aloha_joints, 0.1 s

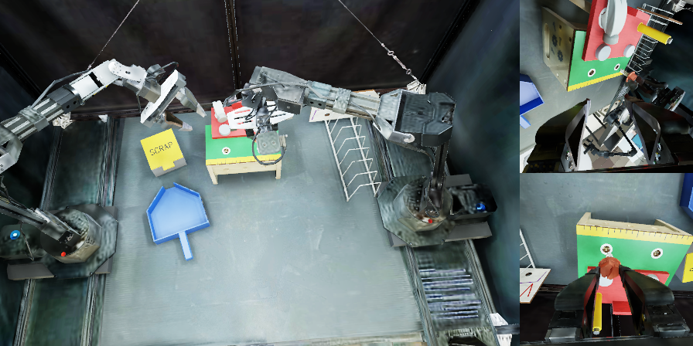R joints -24 19 -19 1 89 -120, 185 -48 202, 0 0 -100, -13 99 0, 23. L joints 52 -3 17 -46 61 -38, 220 110 238, -15 -69 -70, 34 -70 62, 44. Camera -287 -20 983, 42 -2 -91, -9 -100 -2
[0.904, -0.054, 0.290, -0.799, 1.065, -0.668, 0.75, -0.417, 0.330, -0.324, 0.009, 1.548, -2.101, 0.39]

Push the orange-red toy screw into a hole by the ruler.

[0.904, -0.054, 0.290, -0.799, 1.065, -0.668, 0.75, -0.415, 0.331, -0.285, 0.009, 1.521, -2.101, 0.00]
